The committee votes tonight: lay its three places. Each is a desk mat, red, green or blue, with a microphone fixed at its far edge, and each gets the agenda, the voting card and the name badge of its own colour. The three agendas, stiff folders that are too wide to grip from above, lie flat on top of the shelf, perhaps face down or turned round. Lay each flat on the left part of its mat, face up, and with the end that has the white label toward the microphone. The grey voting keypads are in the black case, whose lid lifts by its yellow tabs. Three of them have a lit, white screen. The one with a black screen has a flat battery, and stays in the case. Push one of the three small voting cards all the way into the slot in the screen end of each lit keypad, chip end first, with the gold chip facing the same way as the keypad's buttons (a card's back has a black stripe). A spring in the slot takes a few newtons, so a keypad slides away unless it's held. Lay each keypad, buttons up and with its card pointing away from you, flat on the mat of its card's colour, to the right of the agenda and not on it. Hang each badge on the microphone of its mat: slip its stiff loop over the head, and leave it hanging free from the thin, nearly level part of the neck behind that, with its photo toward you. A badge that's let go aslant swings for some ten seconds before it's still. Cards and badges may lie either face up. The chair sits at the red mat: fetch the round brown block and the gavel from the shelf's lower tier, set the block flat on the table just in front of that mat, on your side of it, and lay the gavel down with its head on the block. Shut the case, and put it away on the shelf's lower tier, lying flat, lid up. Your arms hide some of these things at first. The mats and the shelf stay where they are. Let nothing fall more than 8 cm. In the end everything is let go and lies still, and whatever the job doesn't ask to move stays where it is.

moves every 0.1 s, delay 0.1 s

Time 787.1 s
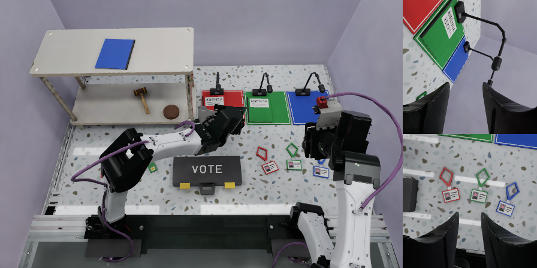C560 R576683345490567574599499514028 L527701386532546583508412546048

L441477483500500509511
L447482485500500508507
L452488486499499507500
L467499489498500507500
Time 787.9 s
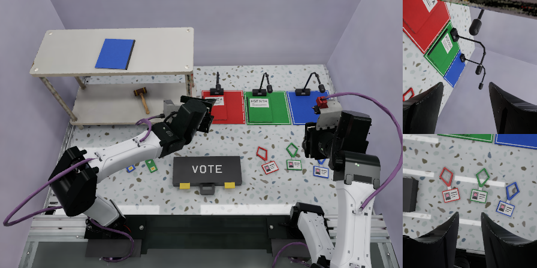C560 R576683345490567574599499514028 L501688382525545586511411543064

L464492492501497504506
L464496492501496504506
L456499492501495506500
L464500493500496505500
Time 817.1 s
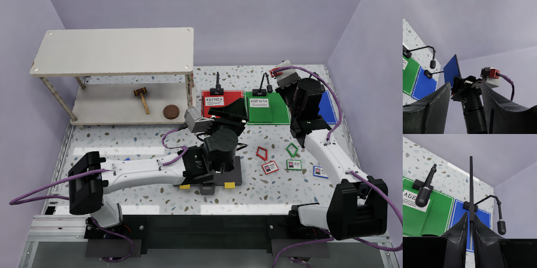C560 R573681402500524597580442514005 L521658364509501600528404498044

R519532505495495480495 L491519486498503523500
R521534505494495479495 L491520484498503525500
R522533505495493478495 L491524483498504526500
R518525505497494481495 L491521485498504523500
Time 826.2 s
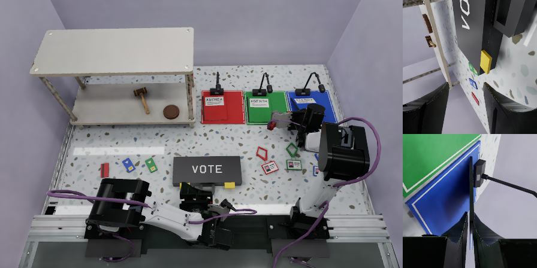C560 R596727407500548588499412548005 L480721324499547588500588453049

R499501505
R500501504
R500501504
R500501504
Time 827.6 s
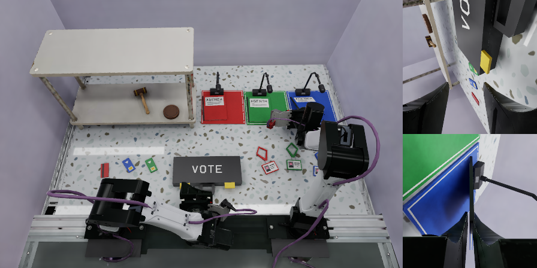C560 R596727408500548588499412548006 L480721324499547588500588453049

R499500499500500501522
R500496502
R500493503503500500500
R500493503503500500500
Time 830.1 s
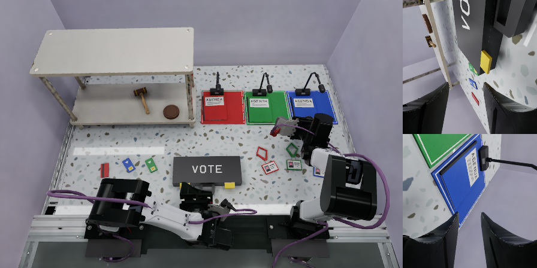C560 R594719390499551586522416550028 L481721324499547588500588453049

R497500472486517526500
R496499471485517526500
R493497468486517526500
R492496466486518526500
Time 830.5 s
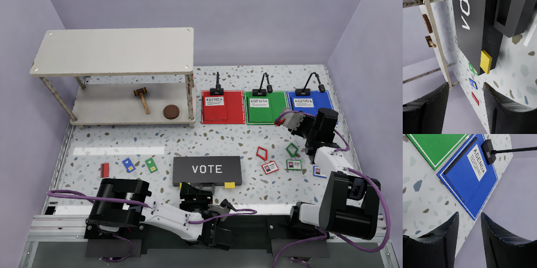C560 R593714385498555583547427550028 L481721324499547588500588453049

R489494463486518527500
R488491462486519527500
R486488460486518526500
R484487458486518526500
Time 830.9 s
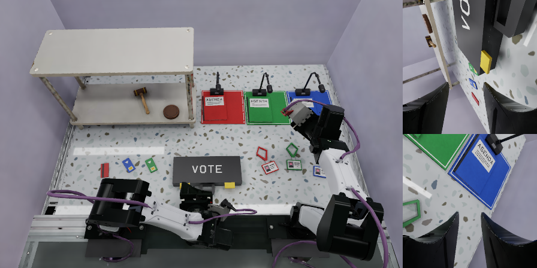C560 R591706377498559581570443543028 L481721324499547588500588453049

R482485455486518526500
R480484453487517526500
R479482451487517526500
R478480449487517526500
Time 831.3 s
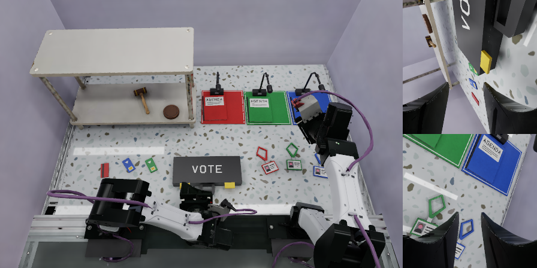C560 R586697367497561579587462533028 L481721324499547588500588453049

R476477446487517527500
R475475444487516527500
R476479445487514525500
R478484449487512523500
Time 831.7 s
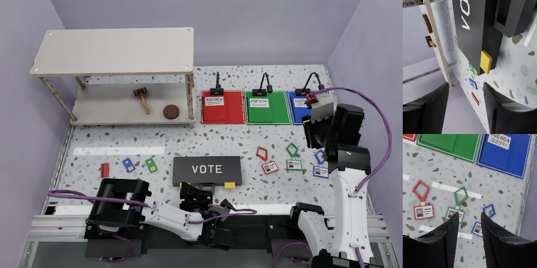C560 R580683355494561579597484520028 L481721324499547588500588453049

R484498463487508516500
R490508475488505511500
R495514486489503506500
R497513490491501504500
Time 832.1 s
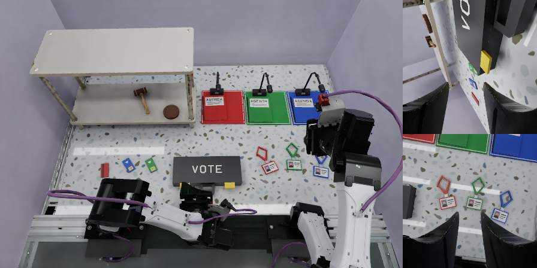C560 R576680347491563577599497514028 L481721324499547588500588453049

R499510494493501502500
R499509495494500501500
R500507497496500501500
R500504498
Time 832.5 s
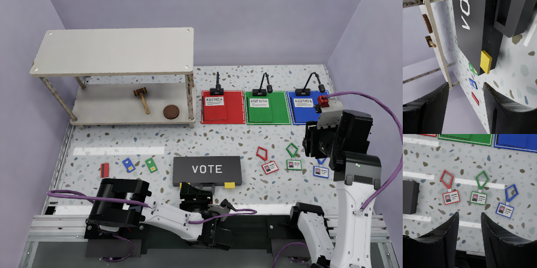C560 R576682345490566574599500513028 L481721324499547588500588453049

R500502499
hold
hold
hold
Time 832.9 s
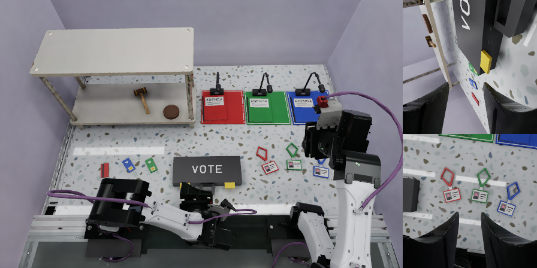C560 R575682345490567573599500513028 L481721324499547588500588453049

L499506501
L500512502
L500522504500501500500
L499531505
L496533510500501503500
L496531515501501503500
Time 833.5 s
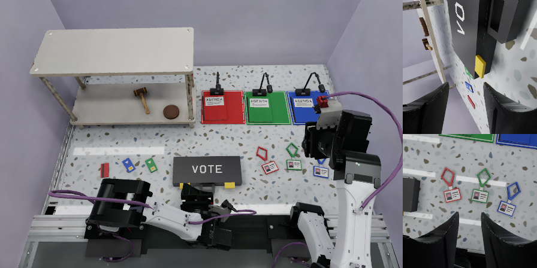C560 R575682345490567574599500514028 L482726324501548588502588452049

L496523521
L497517523
L498512522
L500508520
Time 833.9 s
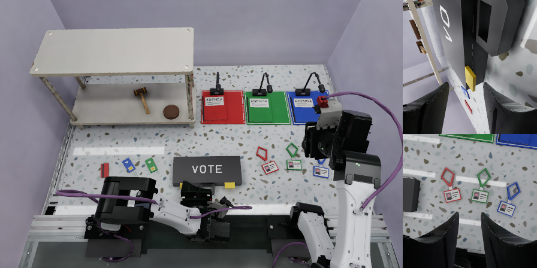C560 R575682345490567574599500514028 L480731330499549587500587451049

L501504514
L500501509
L499494506
L497488505
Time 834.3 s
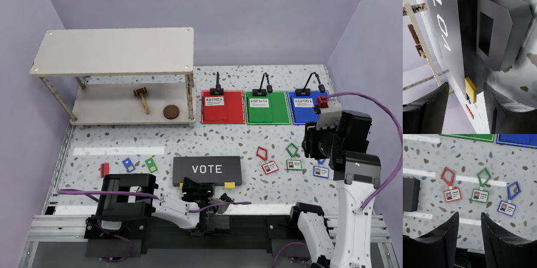C560 R575683345490567573599500514028 L482732332500550587500587450049

L495480506501500501500
L495474507500500501500
L495470509497500502500
L496469510495499502500
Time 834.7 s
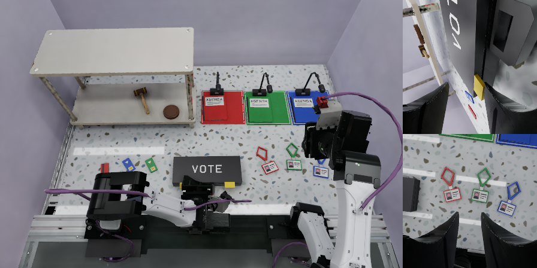C560 R575683345490567573599500514028 L482726333502551586502586449049

L497468514493499503500
L497467516491500504500
L496467521489501504500
L496466525488501504500
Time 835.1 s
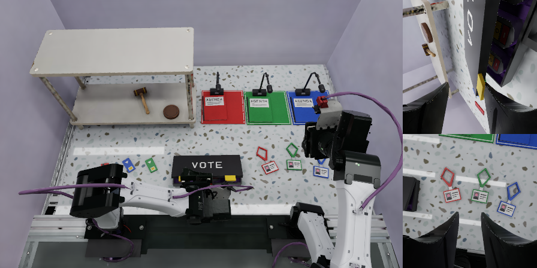C560 R575683345490567574599500514028 L481716337501557582503582443049

L497469530487502505500
L498472533487503505500
L498479536486504505500
L499483538486505505500
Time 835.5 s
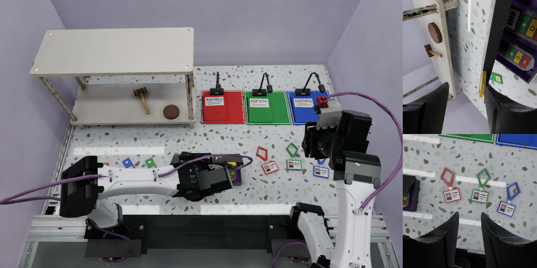C560 R575683345490567574599500514028 L481706347499566575505575434049

L500488540485505504500
L502491542485505503500
L504500543485505503500
L505509544485506503500
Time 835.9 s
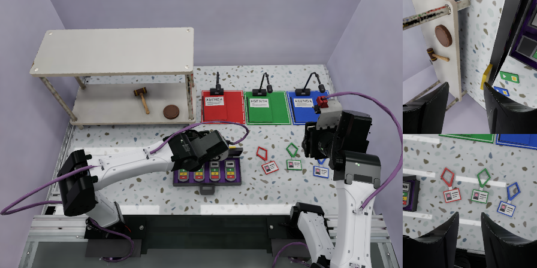C560 R575683345490567574599500514028 L479699361499574567505567426049

L506516538486506503500
L506518532487506502500
L508514519490506501500
L509512509493505500500
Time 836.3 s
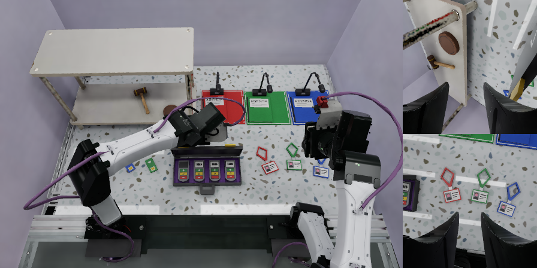C560 R575683345490567574599500514028 L479701372497581558502559419049

L508506495495504500500
L507502485497503500500
L505496476497502499500
L503491469498500498500
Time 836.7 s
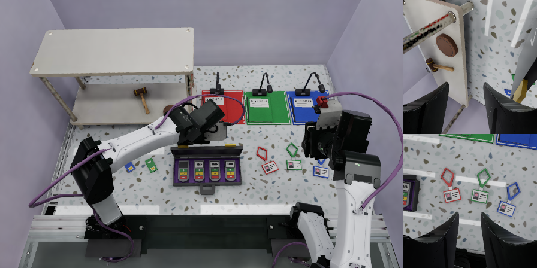C560 R575683345490567574599500514028 L479702370497583555499555417049

L493492473499493494500
L481495480499487492500
L470505491499480491500
L463514495498476491500
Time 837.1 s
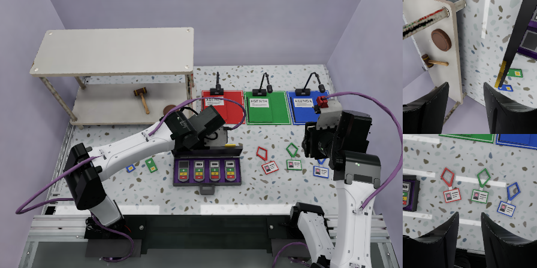C560 R575683345490567574599500514028 L477697363500583556507555417049

L461520499497473490500
L462520499497473489500
L467519498498474487500
L471519497498474486500
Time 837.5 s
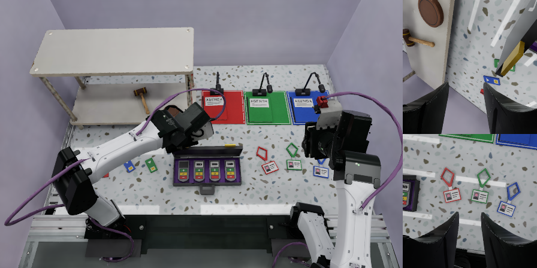C560 R575683345490567574599500514028 L463701363491584553532553421049

L475519497499474485500
L478520498500474485500
L480520499500474485500
L482519499501474484500
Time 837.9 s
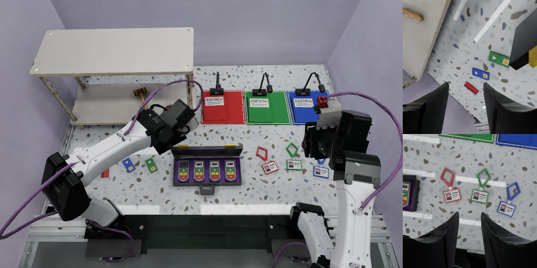C560 R575683345490567574599500514028 L453704361487586550555548432049

L483518500501474484500
L484519500502474484500
L485518501502474484500
L486518501503474485500
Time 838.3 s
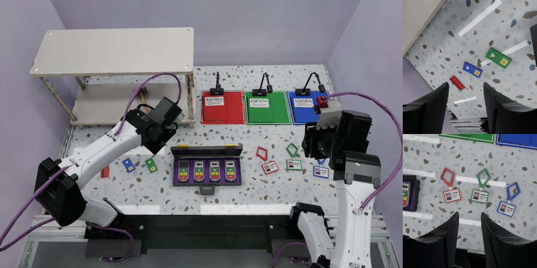C560 R575683345490567574599500514028 L446707361484587547575542449049

L487517502503474485500
L487517502503474485500
L487516503503474485500
L486516503504474485500
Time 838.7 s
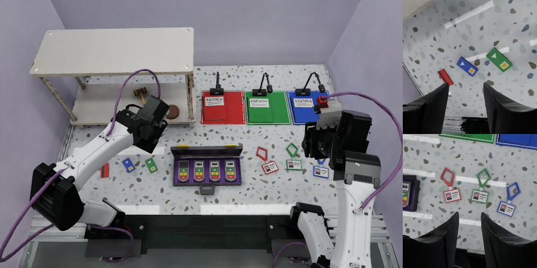C560 R575683345490567574599500514028 L439709360482587545589534470049

L487515503504474486500
L487515503505474486500
L487514504505474486500
L487515504505473487500
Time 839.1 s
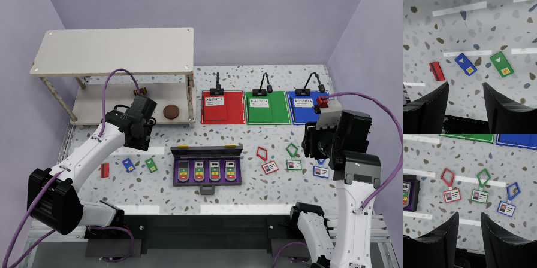C560 R575683345490567574599500514028 L433712360479588543597525495049

L486514504505473487500
L487514504505474487500
L486513503506474487500
L487512503506475488500
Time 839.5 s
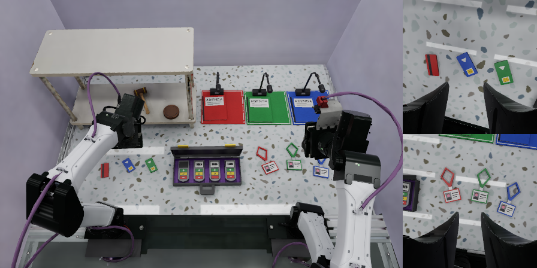C560 R575683345490567574599500514028 L427713359476588540596517521049

L492511504505481491500
L494510505505483492500
L495511504504485492500
L493511504504485492500
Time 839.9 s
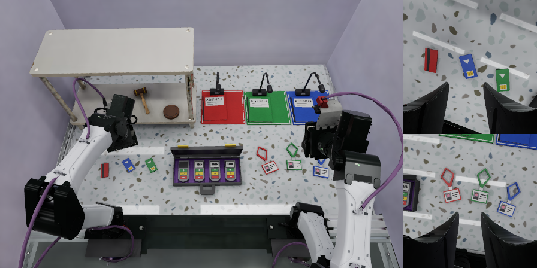C560 R575683345490567574599500514028 L423714359474588539592510538049

L493510503504487493500
L494510504504488493500
L495510504504488494500
L495510504504488494500
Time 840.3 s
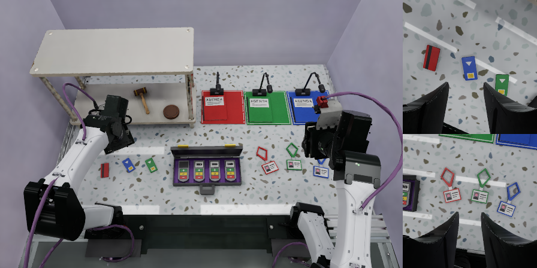C560 R575683345490567574599500514028 L420715359473588538587505549049

L498509504503491495500
L500509504502494496500
L502508504502497497500
L502508504502498497500
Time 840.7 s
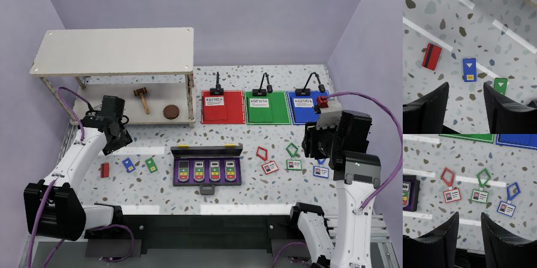C560 R575683345490567574599500514028 L419715359472588538584503555049

L501508504501498497500
L502508504501499497500
L501507503
L501506503
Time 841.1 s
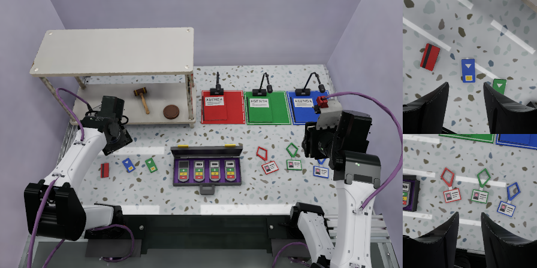C560 R575683345490567574599500514028 L419716359473588538583501556049

L501504502
L501502501
hold
L500502499
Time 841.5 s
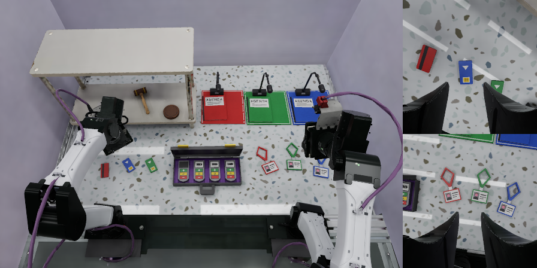C560 R575683345490567574599500514028 L420717360474588539583499556049

L500502499
hold
hold
hold
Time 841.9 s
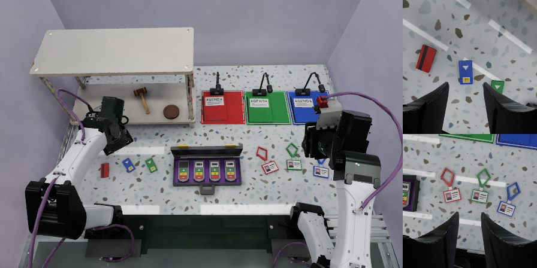C560 R575683345490567574599500514028 L420717360474589538583500556049

hold
R492508503498499501500 L500506499496500498500
R484517506497499502500 L500513498492500496500
R475526509496499502508 L500520498488500493500
R472529511496502502508 L501521498486501491500
R476525513498505502506 L502517499487502490500
R477523515500509502505 L504512500488503489500
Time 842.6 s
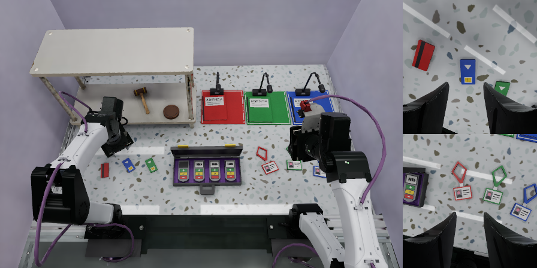C560 R565693346482572567597504522036 L419726358480595524582503558049

R477524517502511501505 L504507502489503489500
R476524517502511501500 L504505503489503489500
R476524516504513501505 L504503502490503490500
R476523516506515501505 L503501501490502491500
